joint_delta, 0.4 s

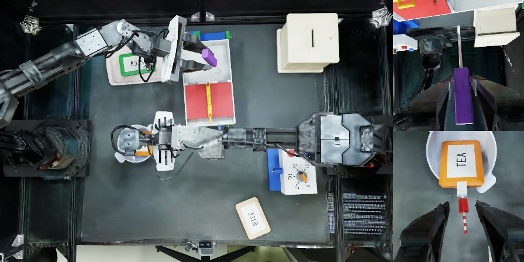R joints -2 36 -28 3 57 -3, 11 138 113, -3 39 -92, 100 1 -3, 34. L joints 38 8 13 116 -43 85, 212 -13 237, -11 -84 -54, 99 -12 -1, 20. Camera -9 5 871, 7 2 -100, -1 -100 -2

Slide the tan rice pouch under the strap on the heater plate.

R525403586497541360506 L497498503497503501480
